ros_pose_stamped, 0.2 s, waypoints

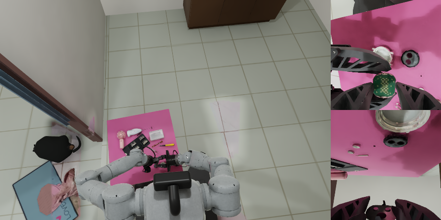R 234 82 86, 1 91 -42, -100 0 0, 31. L 235 88 97, 1 -42 -91, 0 91 -42, 25. Camera 23 14 1504, 40 -2 -92, -8 -100 -2
right_pose: {position: {x: 0.2342, y: 0.0817, z: 0.0865}, orientation: {x: -0.595, y: 0.597, z: 0.378, w: 0.382}}
right_gripper: {position: 0.0308}
left_pose: {position: {x: 0.2353, y: 0.0883, z: 0.0971}, orientation: {x: 0.000, y: 0.976, z: -0.218, w: 0.003}}
left_gripper: {position: 0.0246}

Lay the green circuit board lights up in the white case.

right_pose: {position: {x: 0.2343, y: 0.0821, z: 0.0860}, orientation: {x: -0.595, y: 0.597, z: 0.379, w: 0.382}}
right_gripper: {position: 0.0442}
left_pose: {position: {x: 0.2347, y: 0.0887, z: 0.0973}, orientation: {x: -0.001, y: 0.976, z: -0.217, w: 0.003}}
left_gripper: {position: 0.0193}
